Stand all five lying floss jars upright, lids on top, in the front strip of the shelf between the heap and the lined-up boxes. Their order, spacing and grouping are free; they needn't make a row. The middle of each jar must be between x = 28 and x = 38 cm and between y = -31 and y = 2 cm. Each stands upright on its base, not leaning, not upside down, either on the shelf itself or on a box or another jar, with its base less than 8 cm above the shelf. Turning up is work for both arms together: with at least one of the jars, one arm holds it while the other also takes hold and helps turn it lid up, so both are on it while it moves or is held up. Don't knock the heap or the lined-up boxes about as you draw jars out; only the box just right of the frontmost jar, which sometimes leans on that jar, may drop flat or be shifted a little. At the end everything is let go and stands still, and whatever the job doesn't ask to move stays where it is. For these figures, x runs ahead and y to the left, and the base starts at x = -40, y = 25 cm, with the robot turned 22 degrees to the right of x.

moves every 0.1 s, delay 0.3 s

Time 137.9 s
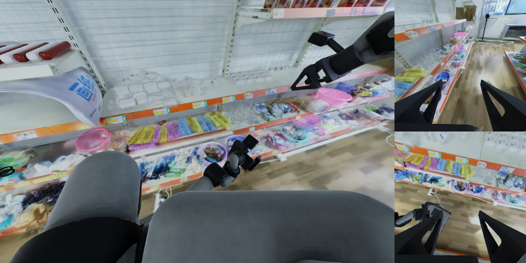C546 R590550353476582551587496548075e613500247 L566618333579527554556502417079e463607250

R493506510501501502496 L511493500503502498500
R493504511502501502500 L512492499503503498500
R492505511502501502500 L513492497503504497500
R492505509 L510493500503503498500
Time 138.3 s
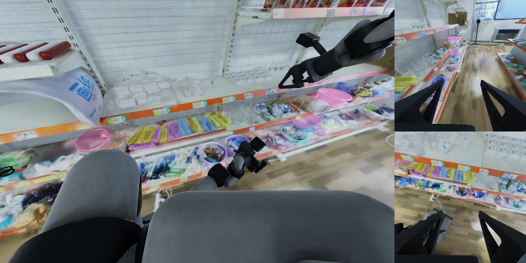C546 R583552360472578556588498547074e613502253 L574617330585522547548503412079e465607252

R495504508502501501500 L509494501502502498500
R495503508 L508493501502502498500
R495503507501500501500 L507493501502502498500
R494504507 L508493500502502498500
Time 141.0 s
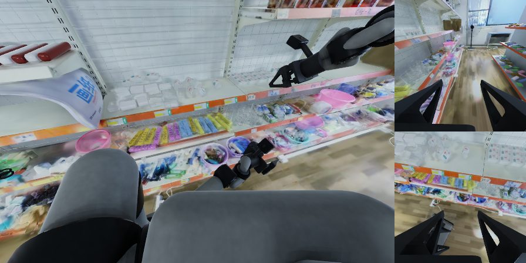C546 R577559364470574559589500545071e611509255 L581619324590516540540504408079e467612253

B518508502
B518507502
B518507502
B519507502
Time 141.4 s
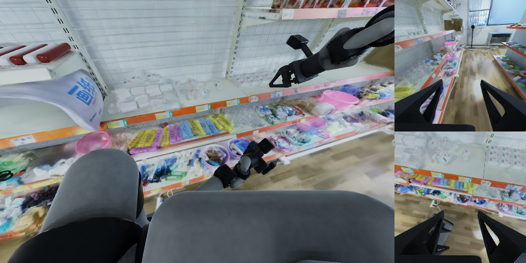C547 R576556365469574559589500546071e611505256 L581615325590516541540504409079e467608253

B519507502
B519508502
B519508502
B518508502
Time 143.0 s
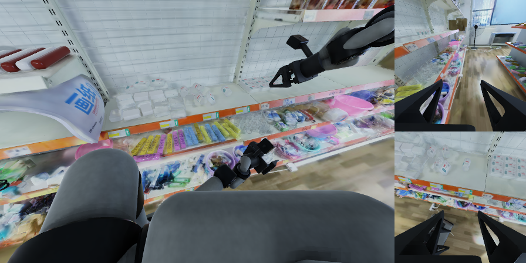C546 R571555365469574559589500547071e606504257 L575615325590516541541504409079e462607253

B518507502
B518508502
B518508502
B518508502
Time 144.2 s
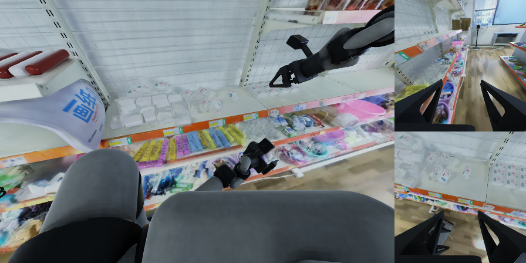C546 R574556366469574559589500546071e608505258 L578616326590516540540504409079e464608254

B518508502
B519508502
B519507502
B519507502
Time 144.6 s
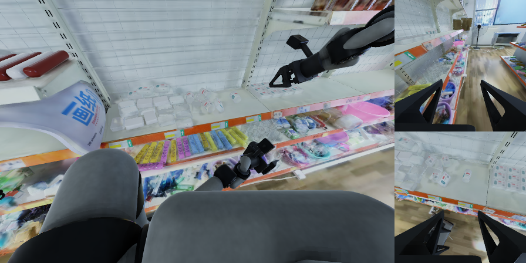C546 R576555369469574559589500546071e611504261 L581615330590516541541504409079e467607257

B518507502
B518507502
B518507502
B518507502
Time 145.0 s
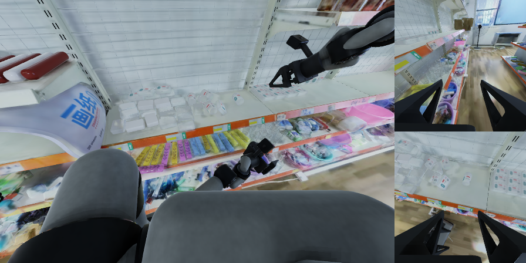C547 R576554366469574559588500547071e612504258 L581614327590516541541504409079e467607254

B518508502
B518508502
B519508502
B519507502
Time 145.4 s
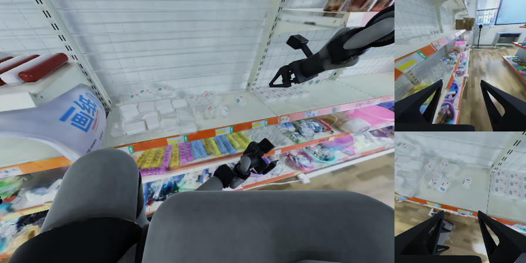C546 R575553368469574559589500546071e610502260 L580613328590516540540504409079e466605256

B519507502
B519507502
B518507502
B518507501
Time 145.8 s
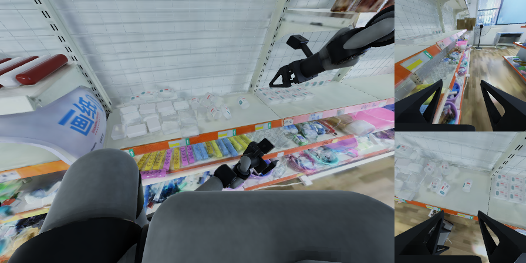C547 R572553368469574559588500547071e608502260 L577613328590516541541504409079e464605255

B518507502
B514506501
B509504501
B505502500
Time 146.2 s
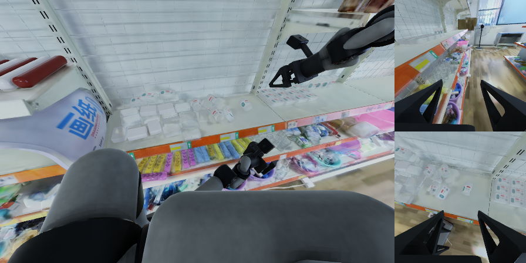C547 R578553368469574559589500546071e613503259 L583613328590516540540504409079e469605256

hold
hold
hold
R486503499499501500500 L500496502501501501500
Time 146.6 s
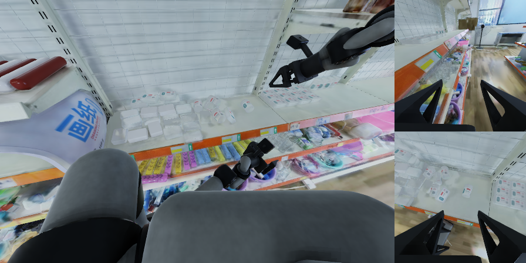C546 R578555366469574559589500547071e613504258 L582614327590516541541504409079e469607254

R471508498498502499500 L499494504
R465510497497501499500 L498492505
R461511495496500499500 L498493505502501501500
R464509496497501499500 L498490506
R461511496497500499500 L498489508502501501500
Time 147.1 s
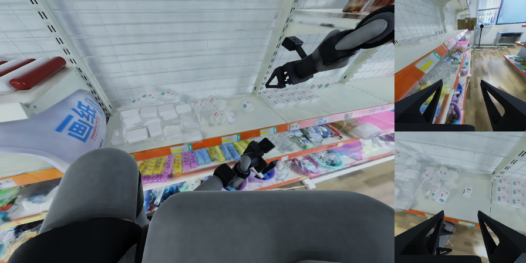C546 R573556366472575559590500543071e612505261 L582614327590516540540505408079e468606255

R460515496497500499495 L498489507
R462517496497500499495 L497489507502500501500
R463519495496500499500e472478515 L497489507502500501500
R469517499e467473513 L498489507502501501500
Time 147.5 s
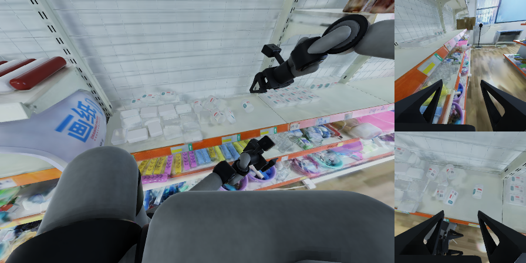C546 R560561366475578557591500540070e609505268 L582612328591517539538507408079e468606257

R471509505502501499500 L498490507
R470513502500500500500 L497490506502500500500
R481513498 L498491504
R488511499 L499492504
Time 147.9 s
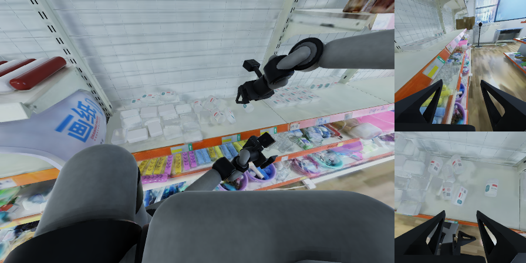C546 R549572363478582553592500538066e601502274 L581610330591518538537510408079e467605258

R491509502e484492506 L499493504501501500500
R491512500499501499500e483493508 L499493504
R488508499 L498493504
R489504501 L499494502
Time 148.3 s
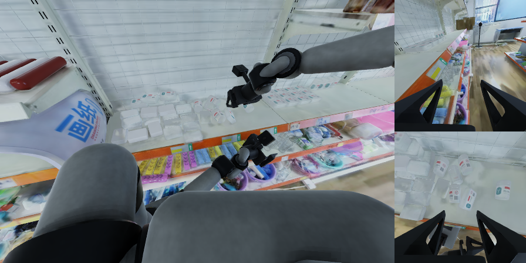C546 R540576364477582553592501539066e594499278 L581608331591517538537511408079e467605259

R494505500 L499494502501500500500
R496506500e488494503 L499495503
R497507499e486493503 L499494502
R493503500499499500500 L499495502
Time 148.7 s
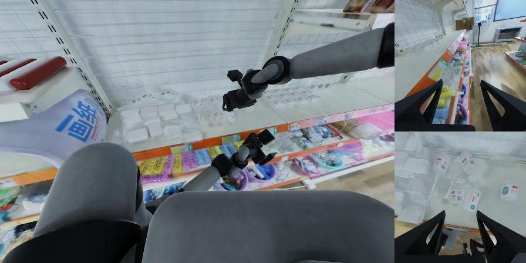C546 R537581364478582553592501538066e589497281 L581607332591517537536512407079e467605260

R491500501 L499495502
R495501500 L499495502
R497500500 L499495502
R498499500 L499496502
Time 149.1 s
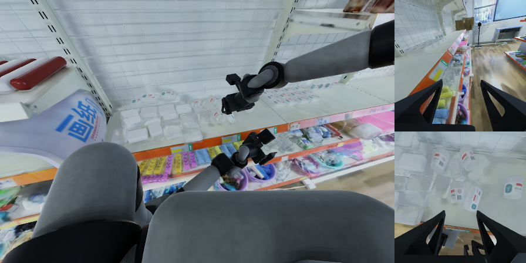C546 R537584363479583552593500537066e586497282 L581607332591517537535513407079e467605261

R498499500 L500498501
R498499500
R498499500
R498499500
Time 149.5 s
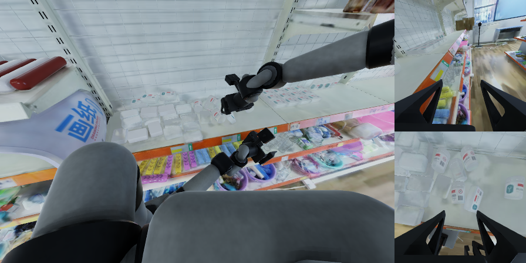C546 R536584363479583552593500537066e585497283 L580606333591517538536513408079e467604261

R498499500
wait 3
R493504512499500499460
R487508524498500498460
R483513526496499498473
R483515522495499498494
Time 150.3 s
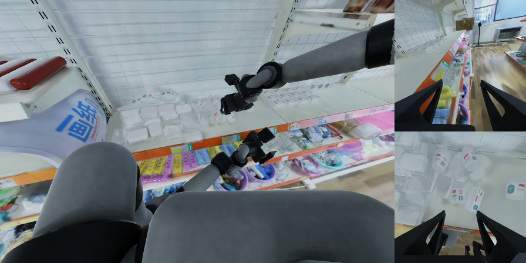C546 R535585364479583552593500537059e584497284 L580606333591517538536513407079e467604261

R486516518496499498500
R488516515497499499500
R492518507
R497518503
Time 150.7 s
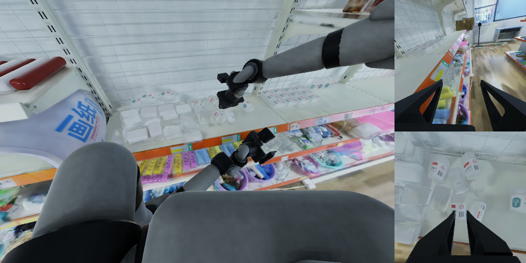C546 R531588374481585549593499537023e578502292 L580606333591517538536513408079e467604261

R500515500
R501512501
R502506493e499496498
R503503484e502491494
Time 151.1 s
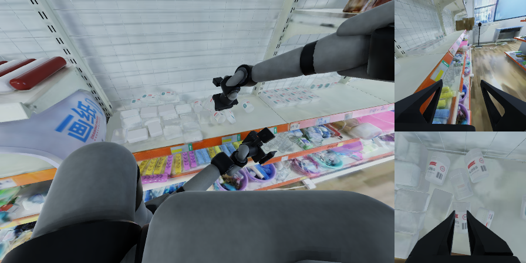C546 R527595378481586546593501537024e573507297 L580606333591517538536513408079e467604261

R502502473
R502501470
R507502474
R507502479
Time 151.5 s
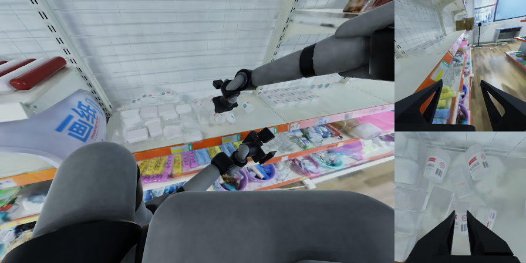C546 R527596376480586547593501538024e573507296 L580606333591517538536513408079e467604261

R507493487500501498513
R507484491500500498513
R511478485502500499521
R513480478503500499514
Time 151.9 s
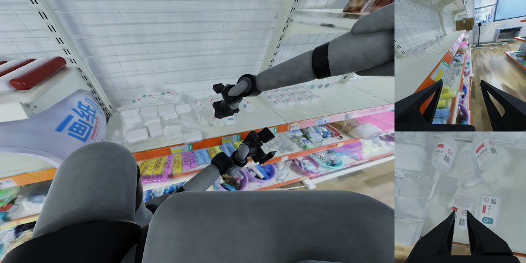C546 R526596368479586547592501538024e576504293 L580606333591517538536513408079e467604261

R513487479502500499508
R513490484502501499514
R511491486502501500514
R510495485502500499508
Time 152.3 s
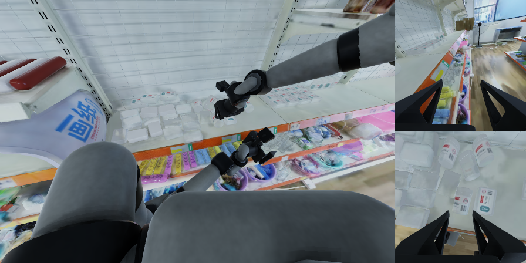C546 R528591361479585548592501539049e579498287 L580606333591517538536513408079e467604261

R509495489
R508495491
R508496492
R508496492502500499500
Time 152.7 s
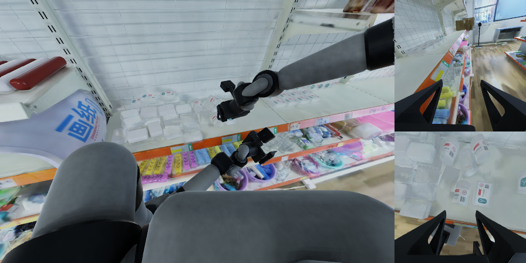C546 R531587355478584550592501539062e583494281 L580606333591517538536513408079e467604261

R507497492
R507497492e500493491
R505497494e499493493
R503498496
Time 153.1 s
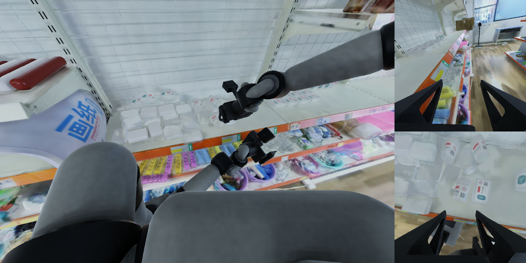C546 R532586352477583551592501540062e584492279 L580606333591517538536513408079e467604261

R500500497
R500500497
R500500497
R500500497
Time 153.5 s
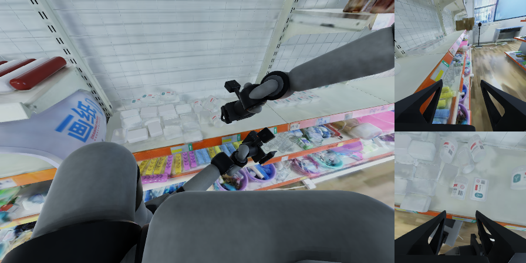C546 R534585352479583552592499539062e584491277 L580606333591517538536513408079e467604261

R501500498
R502500499
hold
hold
hold
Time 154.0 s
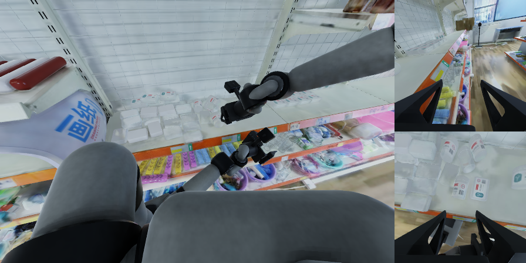C546 R534585351478583552592499539062e584491277 L580606333591517538536513408079e467604261

R496506508497502504500
R492513516493504509500
R490520522492505510500
R487524521492504509500
R487527517493503505500
R488526515496503503500e497527525
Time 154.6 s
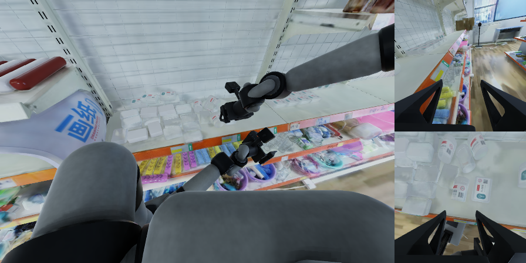C546 R533589355474584548593508535062e584494280 L580606333591517538536513408079e467604261

R489522511498503501500e499524520
R494520509499503499500
R497514509
R495508509
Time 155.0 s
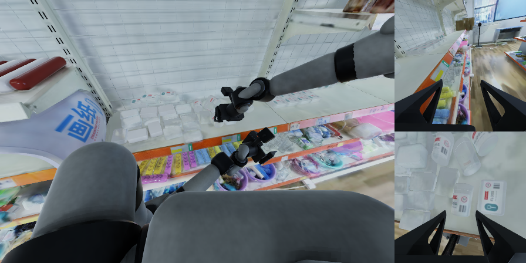C546 R528598361470585543594518530062e582503289 L580606333591517538536513408079e467604261

R497502507501501500469
R499500504501501500469
R500498503501501500480
R500498503501501499481
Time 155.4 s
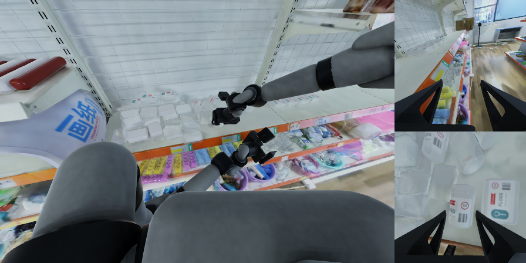C546 R527604363471586543594518528057e581508293 L580606333591517538536513408079e467604261

R500498503501501499481
R501488501502500500490
R499478498503499502490
R500464495506498503490e517484482
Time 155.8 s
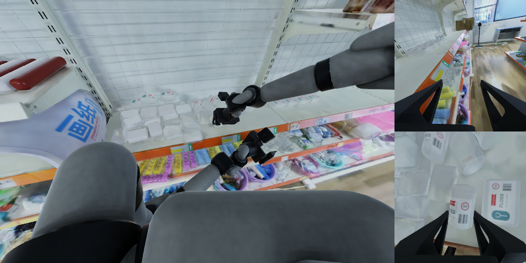C546 R527604364471585543594518528051e581508294 L580606333591517538536513408079e467604261

R501455495508498504490e520481476
R504449492508498505490
R506445492509498505490
R502461497506498504490
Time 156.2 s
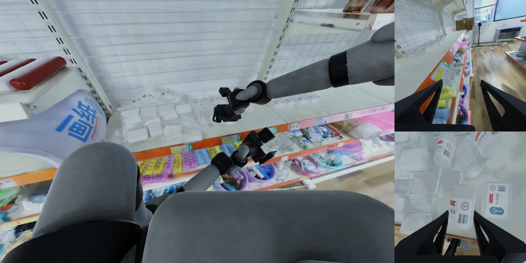C546 R526596362468582546593519531051e585504289 L580606333591517538536513408079e467604261

R500483501503499502490
hold
hold
hold
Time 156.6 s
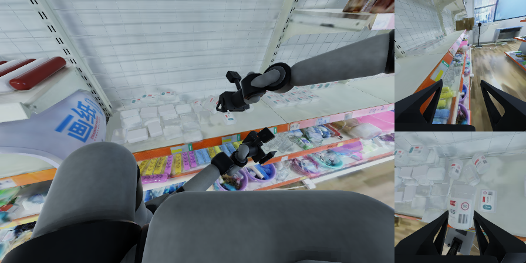C546 R528579359463576553592521534051e590497279 L580606333591517538536513407079e467604261

hold
hold
hold
R514496504503498500490
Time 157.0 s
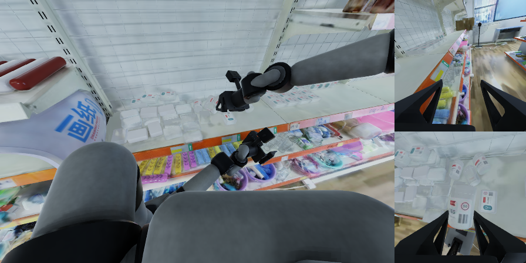C546 R527579359462576553591522535051e591497279 L580606333591517538536513407079e467604261

R528493508505497501490
R540492511506498501490
R542490513507499500490
R539489513507498501490
R539489512508498501490
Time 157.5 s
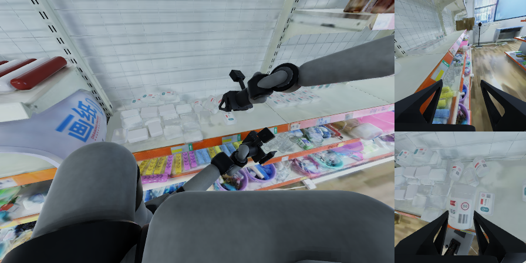C546 R532578361458573554589521540051e593497276 L580606333591517538536513408079e467604261

R527491509506500500490
R527492508505499500490e511504490 L501491508497501498500
R529490510506497501490e513505489 L503482516493501496500
R541490512507499502490 L503476523492501495500
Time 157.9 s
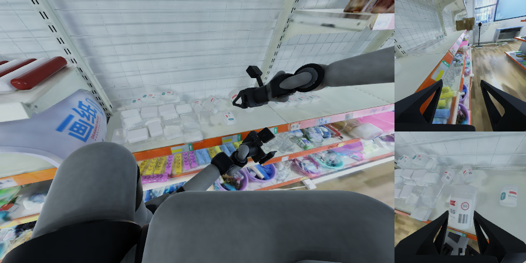C546 R547576365456567559588519545051e598497270 L580606333591517538536513407079e467604261

R530494508504500501490 L504482514495501497500
R525493508505499501490 L504483515494502497500
R528493508507497501490 L504481520491503495500
R539491511509498501490 L504473528490502494500
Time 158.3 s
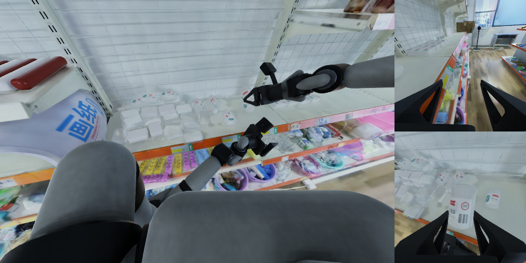C546 R558573368453562562586516549051e602499266 L581600339592516535535504406079e471604265

R531495507505500500490 L504480517494501496500
R527496504506499500490 L505481515493502496500
R529494505509497501490 L505481520490503496500
R541494507510498501490 L504475528489502495500
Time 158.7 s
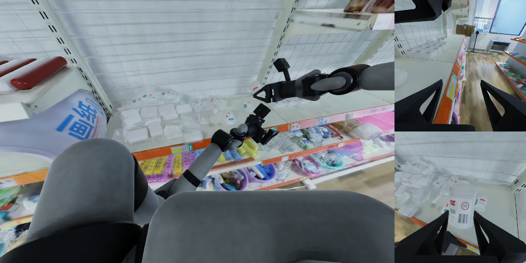C546 R568570372449556566583512554051e604500264 L582592347594513531532491406079e476602271

R533498504505500501490 L505477516494502496500
R525497501507498501490e509508495 L505479514493503496500
R525494501511496501490e510511495 L505479519490503496500
R532495500512497502490 L504474526489502496500
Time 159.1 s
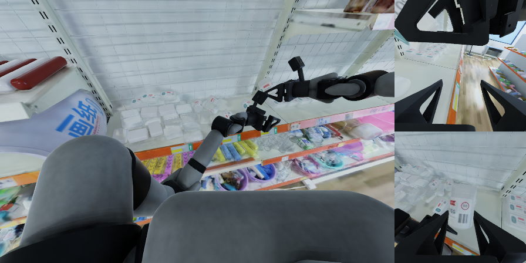C546 R580568374446548569581507558051e607502262 L583584355596511527529478407079e483599277

R533499497511499501490 L506465522490504495500
R526497497512498501490 L506465520489504495500
R521495497512498501490 L505467520489504495500
R521497497510499501490 L509466515489504495500
